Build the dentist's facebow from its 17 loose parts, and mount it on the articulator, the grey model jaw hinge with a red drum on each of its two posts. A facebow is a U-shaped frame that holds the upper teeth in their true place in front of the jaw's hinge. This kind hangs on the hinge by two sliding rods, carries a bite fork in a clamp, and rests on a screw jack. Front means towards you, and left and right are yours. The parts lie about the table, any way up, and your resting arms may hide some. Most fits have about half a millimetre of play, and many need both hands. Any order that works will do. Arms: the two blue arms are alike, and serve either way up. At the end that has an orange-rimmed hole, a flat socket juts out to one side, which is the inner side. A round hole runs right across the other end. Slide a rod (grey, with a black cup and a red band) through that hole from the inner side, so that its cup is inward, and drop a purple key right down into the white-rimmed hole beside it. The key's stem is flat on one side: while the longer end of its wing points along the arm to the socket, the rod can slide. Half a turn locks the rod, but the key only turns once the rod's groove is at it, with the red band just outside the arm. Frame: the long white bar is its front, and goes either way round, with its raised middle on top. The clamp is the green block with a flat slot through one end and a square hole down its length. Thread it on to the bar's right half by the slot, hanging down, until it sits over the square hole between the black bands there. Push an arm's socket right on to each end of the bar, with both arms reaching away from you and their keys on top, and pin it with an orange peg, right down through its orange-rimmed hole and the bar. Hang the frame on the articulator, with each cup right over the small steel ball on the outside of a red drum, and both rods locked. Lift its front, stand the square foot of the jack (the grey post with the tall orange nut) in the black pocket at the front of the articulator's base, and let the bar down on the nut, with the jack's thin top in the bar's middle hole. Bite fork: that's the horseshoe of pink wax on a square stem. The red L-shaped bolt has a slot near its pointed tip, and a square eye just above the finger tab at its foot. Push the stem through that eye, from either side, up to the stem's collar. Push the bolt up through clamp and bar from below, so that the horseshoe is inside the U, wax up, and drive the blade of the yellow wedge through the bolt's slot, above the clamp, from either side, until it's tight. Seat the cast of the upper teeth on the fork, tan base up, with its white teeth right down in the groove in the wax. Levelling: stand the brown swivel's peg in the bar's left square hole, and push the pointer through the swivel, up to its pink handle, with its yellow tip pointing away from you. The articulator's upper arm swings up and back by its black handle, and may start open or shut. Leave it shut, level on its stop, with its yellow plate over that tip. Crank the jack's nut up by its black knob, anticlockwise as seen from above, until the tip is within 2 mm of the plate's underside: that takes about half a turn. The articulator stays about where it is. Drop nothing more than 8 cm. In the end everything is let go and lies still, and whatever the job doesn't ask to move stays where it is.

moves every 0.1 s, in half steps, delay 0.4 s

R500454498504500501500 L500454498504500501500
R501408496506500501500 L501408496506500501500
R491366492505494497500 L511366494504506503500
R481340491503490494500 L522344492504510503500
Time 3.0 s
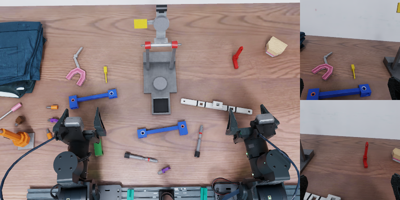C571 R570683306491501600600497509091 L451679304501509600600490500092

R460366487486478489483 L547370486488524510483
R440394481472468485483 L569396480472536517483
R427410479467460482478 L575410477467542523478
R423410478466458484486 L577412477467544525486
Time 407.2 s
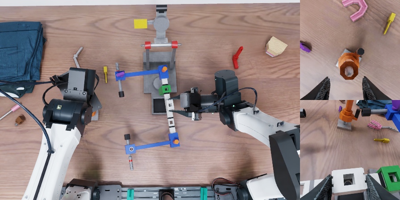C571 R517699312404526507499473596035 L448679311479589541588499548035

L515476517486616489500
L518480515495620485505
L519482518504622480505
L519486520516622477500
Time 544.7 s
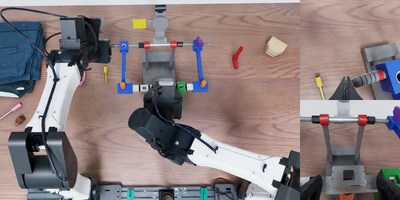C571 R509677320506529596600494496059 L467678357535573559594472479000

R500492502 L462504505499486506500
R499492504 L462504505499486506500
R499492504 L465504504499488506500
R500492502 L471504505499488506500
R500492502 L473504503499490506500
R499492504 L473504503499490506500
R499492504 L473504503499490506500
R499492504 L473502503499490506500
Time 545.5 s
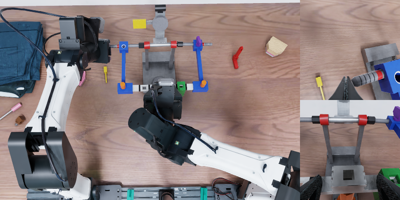C571 R509677320506529596600494496059 L467678357535573559594472480000

R500492502 L473502503499490506500
R500492502 L473502503499490506500
R499492504 L473502503501490506500
R499492504 L473502503501490506500
R500492502 L477504502499492506500
R500492502 L481504503499492504500
R499492504 L481502503499492504500
R499492504 L481502503499492504500
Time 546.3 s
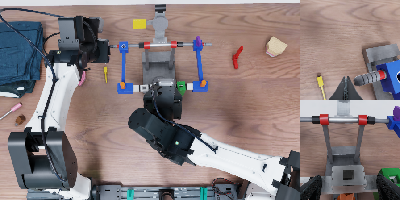C571 R509677320506529596600494496059 L466678357534573560594472481000

R500492502 L481502503501494506500
R500492502 L481502503501494506500
R500492502 L481502503499494506500
R499492504 L481502503499494504500
R499492504 L481502503501494504500
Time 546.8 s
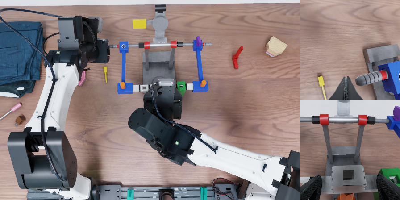C571 R509677320506529596600494496059 L465678357534573560594472481000

R499492504 L483502503501494504500
R500492502 L485502503501494504500
R500492502 L485502503501494504500
R499492504 L485502503501494506500
R499492504 L485502503501494506500
R499490504 L485502503501494506500
R499492504 L485502503501494504500
R499492504 L485502503501494504500
R499490504 L487502502
R499492504 L487502502
R499490504 L489502502
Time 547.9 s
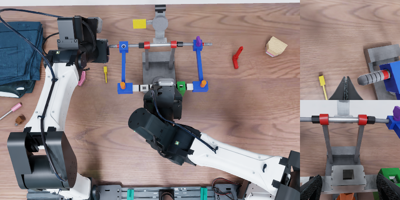C571 R509677320506529596600494496059 L465678357533573560594472482000

R499492504 L489502502
R499490504 L489502502
R499492504 L489502502
R494470487507504507500 L478488486499496506500
R491448472510508514500 L471476468498496510500
R493440462510508514500 L464492449494502519514
R499432463513510521500 L466508441495510528507
R531430487513522521500 L458538429490524547505
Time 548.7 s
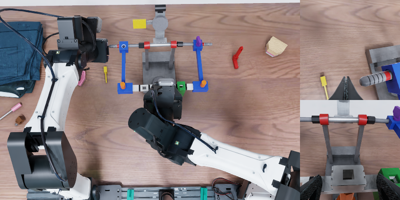C571 R509677319506529595600494495059 L464678357531573560595473483000

R555432510511532518500 L448558426486532565500
R572428527511540518500 L439562424484544576506
R581426535513544519500 L433558421483550582505
R569440537515540517500 L429556420479556586508
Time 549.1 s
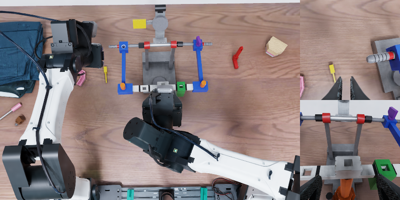C571 R510673313509529595599492494059 L459679349525579556597482482006

R551458534514534513500 L427554418475560585506
R528472523512522510500 L427554420467562581507
R511482516511514508500 L429552418461564578505
R504488511507508505500 L429552420458564576508
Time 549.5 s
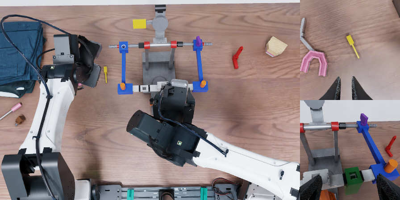C571 R521666316526529592597492476059 L451689337506589545591514462015

R502488511508506503500 L431550419454566573506
R502488511506506501500 L431554421447566568500
R502488511506506501500 L433560423442568565500
R502488511506506501500 L434556425438568560500
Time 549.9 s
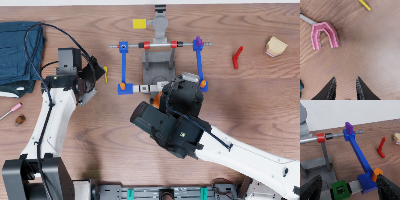C571 R524664318531528591595496469059 L442698325483593532566535433024

R502488511506506501500 L435556421433566557500
R502488511506506501500 L438550426434562551500
R502488511506506501500 L443546431435556545500
R502488511506506501500 L453536443445546537500
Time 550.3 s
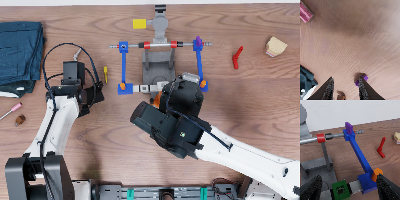C571 R524664318531528591595496469059 L433706313462591518530530409027

R503490509506506501500 L462528451452538530500
R503494507 L476518465466524520500
R501496504 L484514475475516514500
R501502494498496498500 L492500497491506506500
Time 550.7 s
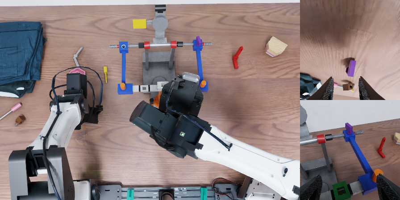C571 R524663318532527591595497468059 L425713304446584507499507400027

R501508486494492497500 L498490512502502500500
R501508486494492497500 L498490512
R502508486494494497500 L498492510
R502508488494494499500 L499492508
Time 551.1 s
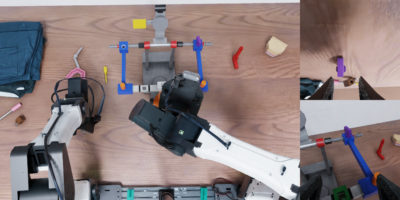C571 R524663319533526591594497466059 L422713301441580504490498401027

R502510488494494499500 L499494508
R502510488494494499500 L499494508
R502508488496494499500 L499494508
R502508488496494499500 L499494508
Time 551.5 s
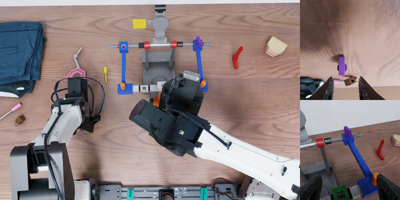C571 R525663319533526591594497467059 L422713302440580505490498401027

R502508488496496497500 L499494508
R502508490496494497500 L499496506
R502508490496494499500
R502508490496494497500
R502508490496496497500
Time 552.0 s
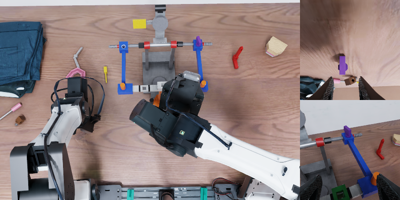C571 R525663319533526591594497467059 L422712303440580505490499400027

R502508490496496499500
R502508490496496499500 L492526488492504501500
R502508490496496499500 L484552477484506499500
R502508490496496499500 L478564474482506499500
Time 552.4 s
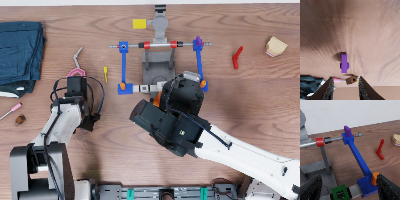C571 R525663319533526591594497467059 L422712303441580505490499400027

R502508490496496499500 L480570466478506498500
R502508490496496499500 L485556473482506497500
R502508490496496499500 L490546474484504497500
R502508490496496499500 L497540473486504498500
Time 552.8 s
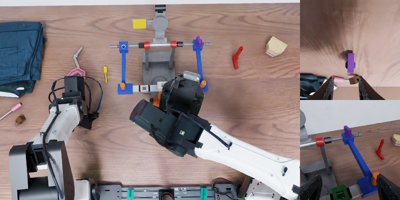C571 R525663319533526591594496467059 L419716304440580506489500401027

R499506492 L499536473488502498500
R497504493 L501532474488502498500
R498502498 L503530472488502498500
L505528472488502498500
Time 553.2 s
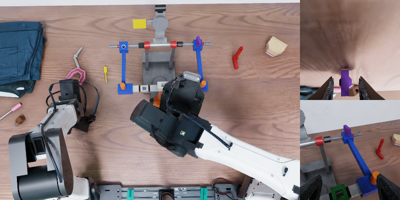C571 R525663318532527591594496467059 L416720304441580505488498401027

L505526472488500498500
L502510488496498499500
L499496504504496501500
L499496504504496501500
